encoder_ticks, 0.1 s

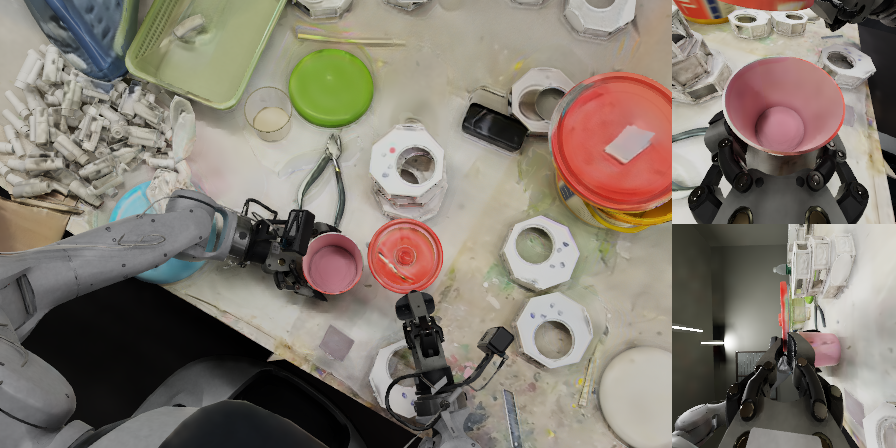R joints -99 -79 76 -96 5 -13 33, 375 -25 129, 67 74 -1, -1 0 -100, 5. L joints 80 -51 -51 -80 73 -38 19, 346 109 42, 37 -88 -31, -91 -41 9, 98. Camera 236 20 1167, 15 11 -98, 59 -81 0
917,1152,2916,952,2110,1900,2425,5,2955,1465,1465,1139,2882,1621,2264,98

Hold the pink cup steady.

955,1156,2952,980,2136,1902,2465,0,2949,1471,1476,1140,2879,1622,2266,58
